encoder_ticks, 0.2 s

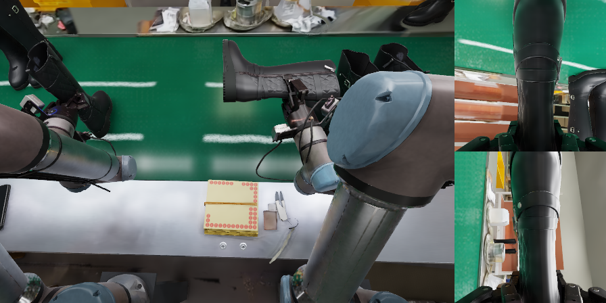R joints 82 -58 135 -261 -68 93, 577 -147 289, 97 25 6, -5 -3 100, 45. L joints 97 -57 130 -239 -80 -6, 603 554 209, 93 27 -23, -30 95 -8, 45. Camera 79 3 780, 48 3 -88, 3 -100 -2
2986,1389,3586,-920,1279,3108,45,3147,1405,3522,-670,1132,1975,45

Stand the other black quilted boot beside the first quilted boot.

2986,1389,3586,-920,1279,3108,4,3152,1408,3522,-673,1129,1983,4
